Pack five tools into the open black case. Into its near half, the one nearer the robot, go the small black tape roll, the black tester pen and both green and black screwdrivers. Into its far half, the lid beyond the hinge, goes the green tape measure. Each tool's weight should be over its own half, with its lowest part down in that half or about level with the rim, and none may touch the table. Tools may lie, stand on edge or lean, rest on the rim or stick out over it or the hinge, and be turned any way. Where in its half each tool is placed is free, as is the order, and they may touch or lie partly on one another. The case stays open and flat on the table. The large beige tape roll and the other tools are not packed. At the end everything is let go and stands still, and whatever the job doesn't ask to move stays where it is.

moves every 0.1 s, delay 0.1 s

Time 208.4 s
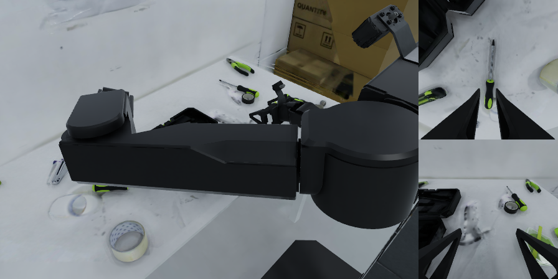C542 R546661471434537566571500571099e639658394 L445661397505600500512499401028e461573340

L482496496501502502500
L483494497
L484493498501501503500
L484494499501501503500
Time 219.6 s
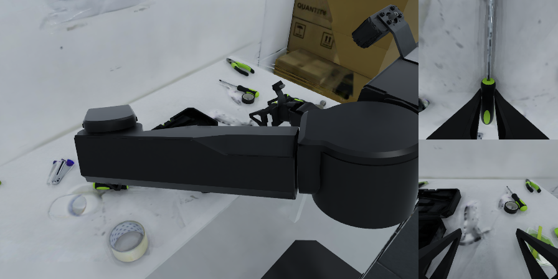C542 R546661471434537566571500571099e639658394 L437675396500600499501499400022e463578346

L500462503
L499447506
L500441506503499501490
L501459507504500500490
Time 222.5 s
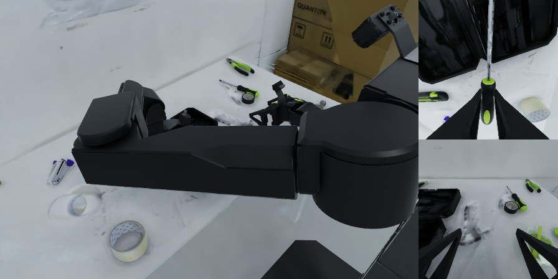C542 R546661471434537566571500571099e639658394 L467657410502600499550498414022e462579344

L525492516501493501490
L529494515501494500490
L531496517501487500490
L530498512501492499490
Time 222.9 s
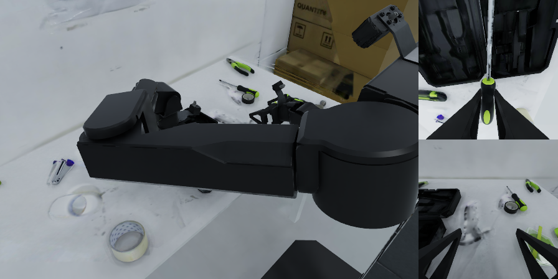C542 R546661471434537566571500571099e639658394 L475655416499600500566500425022e464580347

L535505512501493498490
L535509513501488499490e507506515
L531507510500492498490e506500515
L527509508500497499490
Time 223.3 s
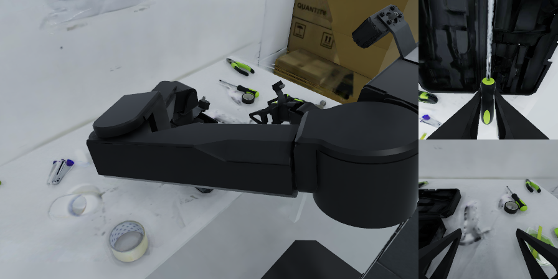C542 R546661471434537566571500571099e639658394 L486659421499600500578500437022e466583351

L517511508501495499490
L516514506500496499490
L513511502
L508509501e503498508
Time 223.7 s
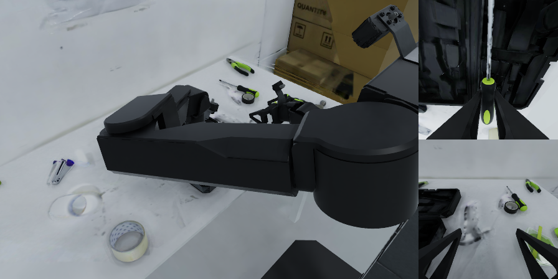C542 R546661471434537566571500571099e639658394 L493663424500600500581500442022e468585355

L500508501e502495506
L498508500
L497500506
L499501505
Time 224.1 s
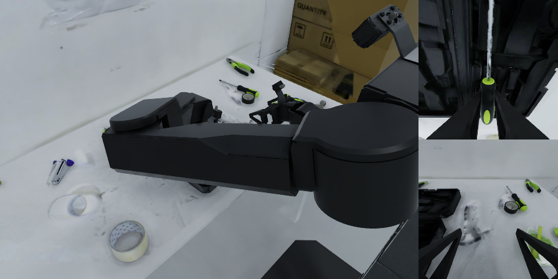C542 R546661471434537566571500571099e639658394 L494668423501600499581499441022e469586358

L498503503
L498504502
L499506500
L501506500
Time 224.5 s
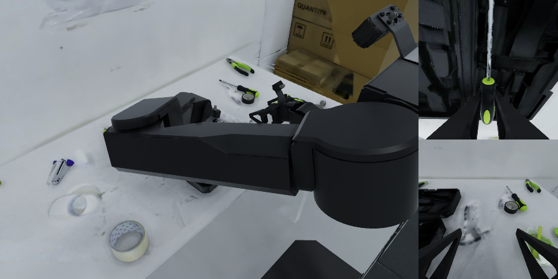C542 R546661471434537566571500571099e639658394 L494669424500600501581500442022e470587358

L501504499
hold
hold
hold
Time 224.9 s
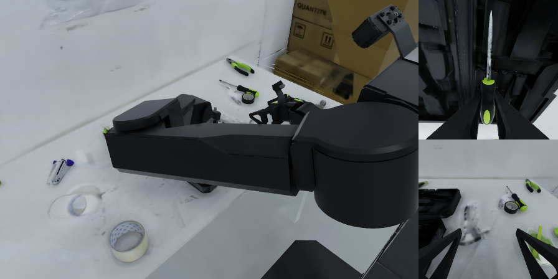C542 R546661471434537566571500571099e639658394 L494671424500600500581500442022e470587359

L500499500500500500514
L500499500500500500514
L500499500500500500513
hold
hold
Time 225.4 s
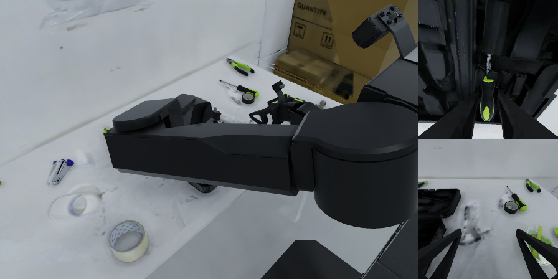C542 R546661471434537566571500571099e639658394 L494671424500600500581500442034e470587359

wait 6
R504495505494501495500 L500491501
R509489510489502489500 L500483501
R509475519491503491500 L495471497502498499500
R509469522493503493500 L488459496504496500500
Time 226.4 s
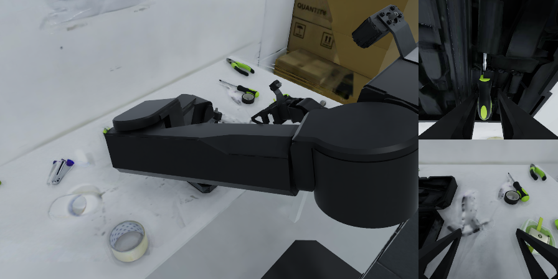C542 R548663472441554560571501570099e637658397 L495670423501600498581498441034e470587358

R507480515495502494500 L483461496504496500500
R507486514495502495500 L474471488504493500500
R509490513493502493500 L473479481504492499500
R510488517494502494500 L467478475504491499500e483480461
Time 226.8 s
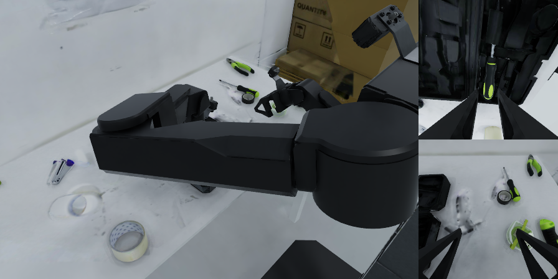C542 R552658476449567554573500568099e634657405 L491659420502600502584499446034e466581352

R506489514497502497500 L473481484503492500500e489480473
R508495513495502496500 L474483485503494501500
R509500512492502493500 L475491479503493499500
R511499518492503492500 L467492470503490498500
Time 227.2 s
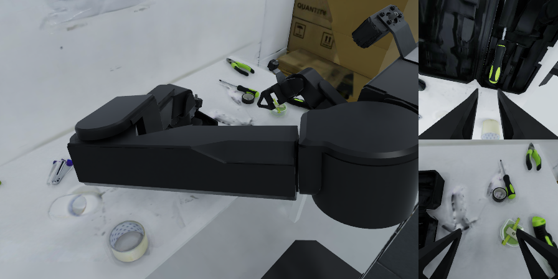C542 R554656479455575548574501567099e632656412 L483654414503600507589500454034e462577341

R507498515495502495500 L470493477502492499500
R506502513495502496500e503492521 L474493480503493500500
R509507511492502493500e505490523 L475492481505493499500
R510506514492501491500 L468492474504491499500
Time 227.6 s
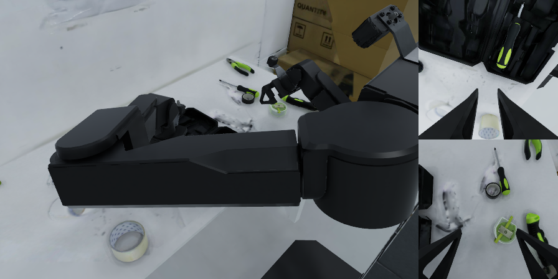C542 R558657483463583541576501565099e631653419 L474654406504599510593500463034e459576330

R503503510494500495500 L469494477502491500500
R502505509494501495500 L474494481503492499500
R506508509492501493500e529465552 L473493480505492499500
R510508514492500490500 L464494473504489500500
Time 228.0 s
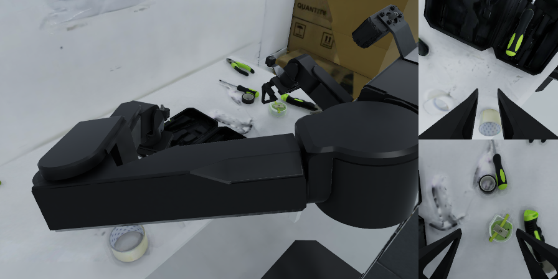C542 R559660485470590531577505563099e633649428 L465652399505599515595500470034e458574320

R512504515498499490500 L469496474502490500500e501501468
R502502506499500496500e508480522 L473497478503491500500e502503472
R495504495e505487514 L474498478504492499500
L466499470503490500500
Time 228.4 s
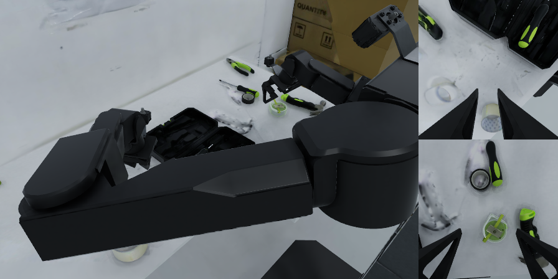C542 R562662488478594526578501563099e641638443 L456651392504598520598500479034e458574311

R502496505 L468499473502490501500
R498498501e505487512 L476499478501492500500
R498498500e507483515 L482500483502494499500
R502496503 L480499483502493499500
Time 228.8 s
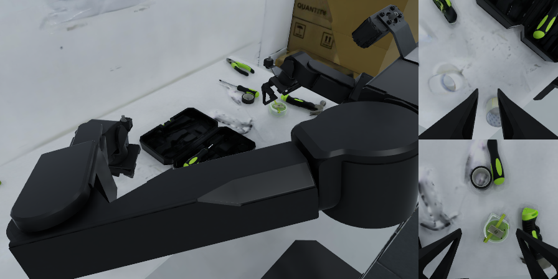C542 R562662488478594525578501563099e643634446 L448650385502597523599501488034e459573303

R499496502 L480499481501493500500
R497498499e503487511 L484499484501495500500
R497498499e504483514 L488500487501496500500
R501495503 L488500488501495500500
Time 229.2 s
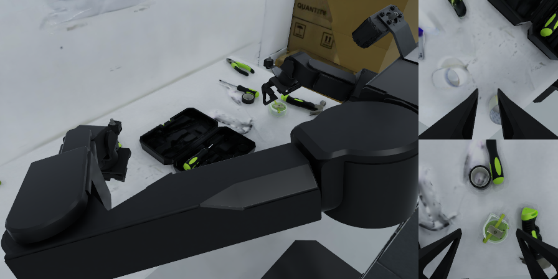C542 R562663488478594525578501562099e644630450 L443650381501597525600501492034e459572300

R498496501 L488500487501495500500
R497498498 L487499487501496499500
R497498498e503485512 L487499487500496499500
R497498499e504481514 L489499489500496500500
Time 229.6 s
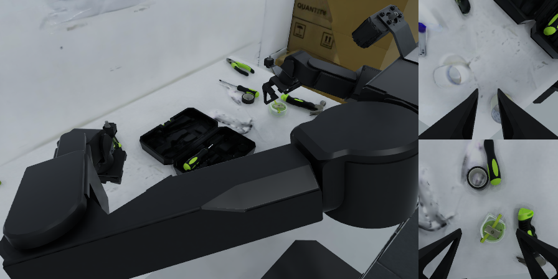C542 R562662489479594526578501562099e645627452 L441650379501597526600500495034e460572299

R501495503 L493499491500497500500e502504491
R499495502 L494499492501497500500e502504491
R498498498 L495500493
R498498498 L494500491
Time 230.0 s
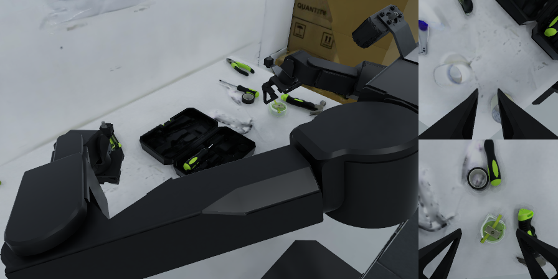C542 R563662489479594526578500563099e646623455 L440650379502596527600499496034e460573298

R499498500 L494499492
L495499493
L496500494
R499498500 L497500496
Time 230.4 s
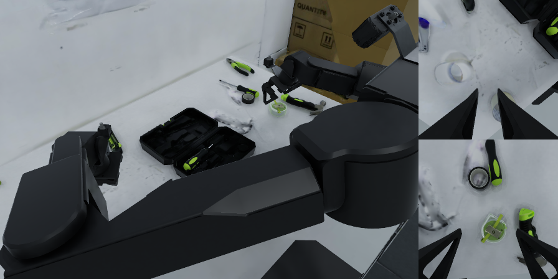C542 R563662489479594526578500563099e646623455 L440650378501596527600499497034e460573297

L497500496
L497500496
L497500496
L497500496
L498500497
L498500498
hold
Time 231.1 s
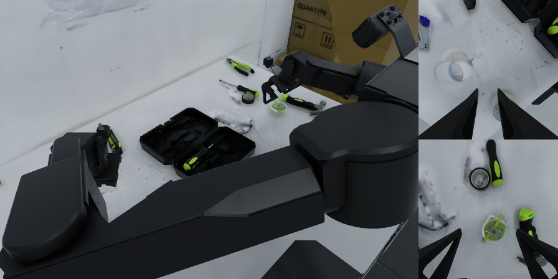C542 R562661489479594526577500563099e646623456 L439650377501596527600500498034e460573296

hold
R507503498
R515505496
R518515495
R515523496e514496497
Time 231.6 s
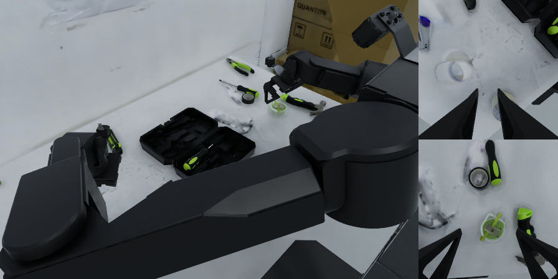C542 R564662489478594527577500564099e648622455 L439650377501596527600500498034e460573296

R510522497e508495500
R510519501
R505517502
R503518499
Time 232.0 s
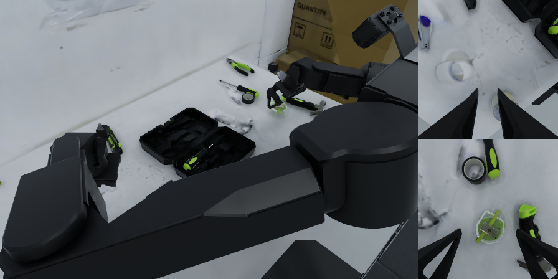C542 R566666488477593528577500564099e651621455 L439650377501596527600500498034e460573296

R503517497
R503517496
R501518495e499502499
R500518495497500499500e498502499
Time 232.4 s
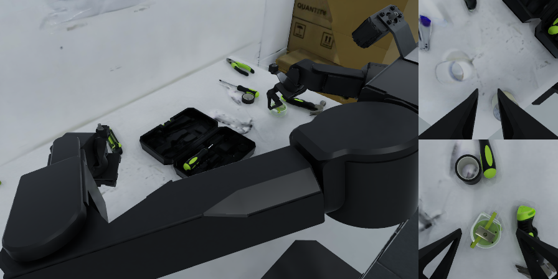C542 R567669490477593529577499563099e651621455 L439650377501596527600500498034e460573296

R501516497
R501509500
R501507498
R500506497
